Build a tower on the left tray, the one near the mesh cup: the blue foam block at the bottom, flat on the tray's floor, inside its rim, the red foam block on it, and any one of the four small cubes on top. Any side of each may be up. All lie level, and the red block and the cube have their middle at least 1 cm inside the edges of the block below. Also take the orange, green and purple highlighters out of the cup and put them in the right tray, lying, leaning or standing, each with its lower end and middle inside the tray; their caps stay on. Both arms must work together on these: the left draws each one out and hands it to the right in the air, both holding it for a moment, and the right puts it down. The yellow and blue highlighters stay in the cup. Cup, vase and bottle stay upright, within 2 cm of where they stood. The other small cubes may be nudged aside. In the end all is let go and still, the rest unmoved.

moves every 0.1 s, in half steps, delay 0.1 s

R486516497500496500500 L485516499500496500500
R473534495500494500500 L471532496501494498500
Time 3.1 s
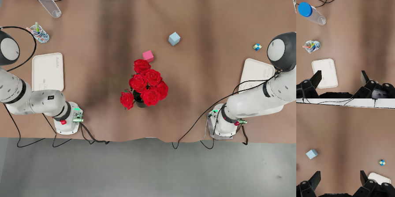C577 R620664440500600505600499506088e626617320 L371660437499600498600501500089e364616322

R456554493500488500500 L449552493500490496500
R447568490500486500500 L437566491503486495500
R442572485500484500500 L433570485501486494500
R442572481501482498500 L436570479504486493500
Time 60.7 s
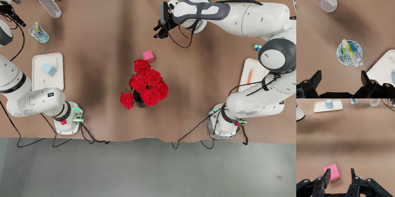C577 R510724408436577500501500600049e616620325 L292733437499600501574502433085e348626338

L539532546499512497460
L548544559497516496461
L541546563499516497471
L531554564499516497481
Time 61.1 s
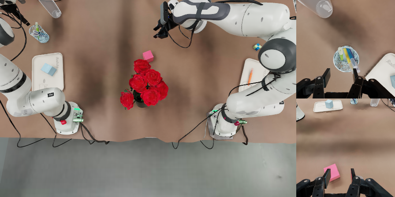C577 R510724408436577500501500600049e616620325 L300737442501600500571500429046e348627340

L523556560499514497491
L509546550501510498500
L499546540501508498500
L493544535503506499500
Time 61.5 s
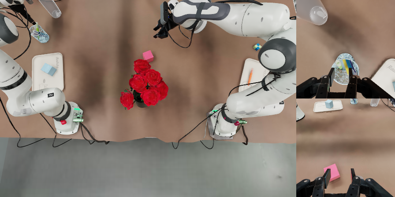C577 R510724408436577500501500600049e616620325 L304743446501600498568498427036e348630345

L491536529504506500500
L490536527505504498500
L493534526505504498500
L494534524504504497500
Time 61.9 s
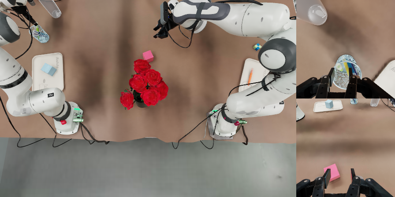C577 R510724408436577500501500600049e616620325 L304747447501600498568498426036e348632347

L495530522504504497500
L495528522504504497500
L494528524505504498500
L494530524505504498500
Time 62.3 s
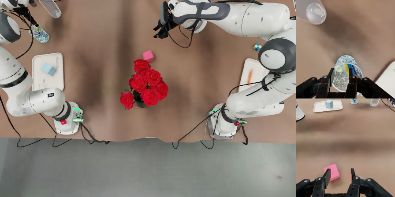C577 R510724408436577500501500600049e616620325 L304749447501600498568498426036e348633348

L495530522505504498500
L496526520504504497500
L495522518504504497500
L494516520504504497500
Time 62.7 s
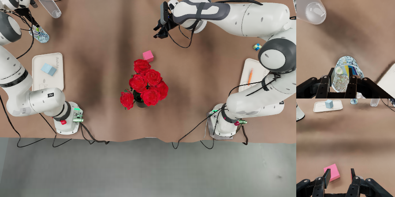C577 R510724408436577500501500600049e616620325 L304751447501600498567498426036e348634349

L494514520505504496500
L494514520505504496500
L494514520505504496500
L494512520
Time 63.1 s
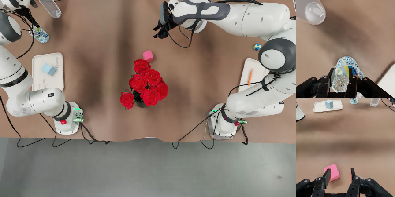C577 R510724408436577500501500600049e616620325 L304752448501600498567498425036e347635349

L494510515
L494506511
L497500505
hold
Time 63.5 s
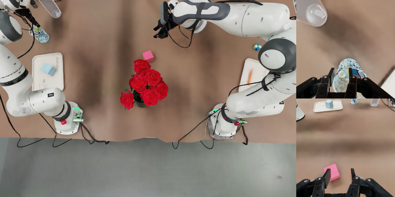C577 R510724408436577500501500600049e616620325 L303753450502600500566498425036e347636350

L501496498
L502496496
L503498495
L503498495
L503498495
L503498495
L503498495
L503498495
L503498495
L503498495
L503498495
L503498495
L503498495
L503498495
L502498496500500500464
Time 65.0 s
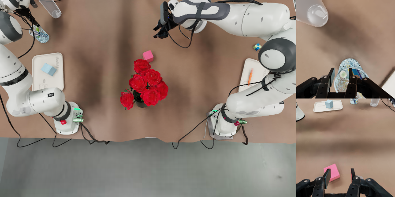C577 R510724408436577500501500600049e616620325 L303753450502600500566498425036e347636351

L502498496500500500464
L501498498500500500468
L501498498499500502478
L500498500499500502485
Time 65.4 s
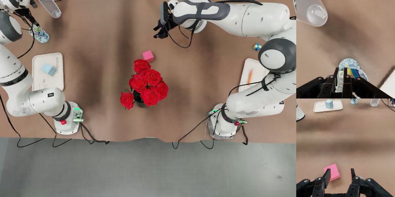C577 R510724408436577500501500600049e616620325 L303753449502600500566498425015e347636350

L500498500499500502486
L503480504499500502486
L506462506
L520424518
